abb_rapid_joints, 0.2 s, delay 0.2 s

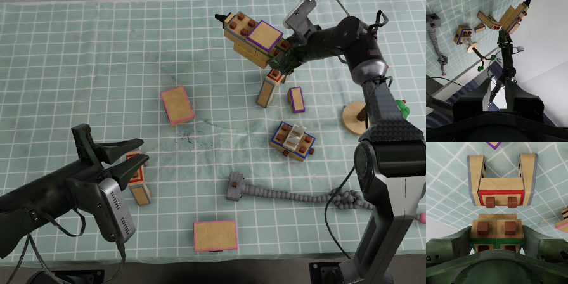R joints 1 120 -104 34 56 -64, 517 -188 149, 42 46 -78, -76 65 -3, 63. L joints -25 48 -56 -37 44 87, 202 100 336, 58 -71 -40, 71 19 68, 20. Camera 3 -12 856, 38 -1 -93, -3 -100 0
T_ROB_R: MoveAbsJ [1.1,119.7,-104.2,34.5,56.0,-63.5], vmax, fine, tool0;
T_ROB_R: g_MoveTo 62.7;
T_ROB_L: MoveAbsJ [-24.9,48.0,-55.6,-37.3,44.1,86.7], vmax, fine, tool0;
T_ROB_L: g_MoveTo 19.8;

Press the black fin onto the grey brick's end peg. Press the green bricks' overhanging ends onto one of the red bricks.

T_ROB_R: MoveAbsJ [1.1,119.7,-103.7,34.8,56.0,-64.6], vmax, fine, tool0;
T_ROB_R: g_MoveTo 21.4;
T_ROB_L: MoveAbsJ [-24.3,47.2,-56.0,-38.8,44.8,89.2], vmax, fine, tool0;
T_ROB_L: g_MoveTo 20.0;
